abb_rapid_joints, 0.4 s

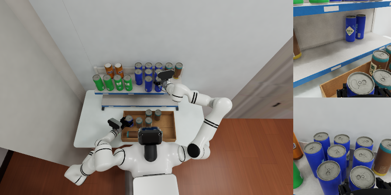R joints 94 47 -143 -101 75 64 68, 503 -98 447, 74 16 -65, 21 -98 0, 62. L joints 17 -89 122 115 137 17 -167, 340 151 159, 72 -48 -50, -55 -83 1, 56. Camera -150 29 1319, 51 -2 -86, -5 -100 0
T_ROB_R: MoveAbsJ [93.6,47.0,-142.7,-100.7,75.4,64.4,68.2], vmax, fine, tool0;
T_ROB_R: g_MoveTo 61.7;
T_ROB_L: MoveAbsJ [17.3,-88.8,122.3,115.3,137.3,17.5,-166.6], vmax, fine, tool0;
T_ROB_L: g_MoveTo 56.5;

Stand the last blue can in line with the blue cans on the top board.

T_ROB_R: MoveAbsJ [90.0,40.6,-140.8,-111.3,75.8,62.3,70.5], vmax, fine, tool0;
T_ROB_R: g_MoveTo 62.0;
T_ROB_L: MoveAbsJ [10.3,-78.6,113.5,122.5,124.5,25.3,-168.9], vmax, fine, tool0;
T_ROB_L: g_MoveTo 15.7;
